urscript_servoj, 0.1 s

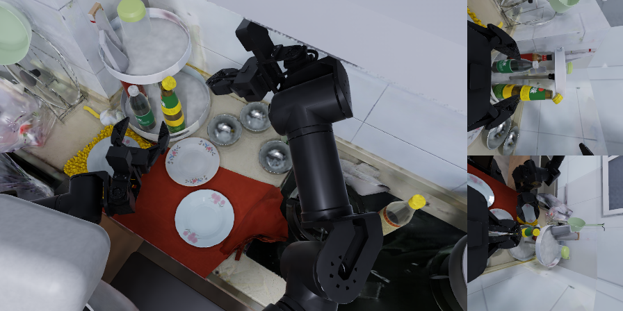R joints -88 -20 66 -64 -42 34 68, 570 76 338, -6 81 -58, 100 7 0, 0. L joints -1 37 -38 -125 29 9 74, 480 242 172, 91 42 -7, 42 -91 -5, 92. Camera 175 -227 974, 37 22 -90, 52 -86 0
servoj([-1.5336, -0.3443, 1.1556, -1.1247, -0.7263, 0.5879, 1.1899]) # right
rq_move(255) # right
servoj([-0.0149, 0.6413, -0.6622, -2.1742, 0.5086, 0.1648, 1.2985]) # left
rq_move(0) # left

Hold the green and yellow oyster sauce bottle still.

servoj([-1.5336, -0.3436, 1.1557, -1.1237, -0.7262, 0.5876, 1.1899]) # right
servoj([-0.0772, 0.4664, -0.6983, -2.1133, 0.3929, 0.2300, 1.3515]) # left
rq_move(2) # left
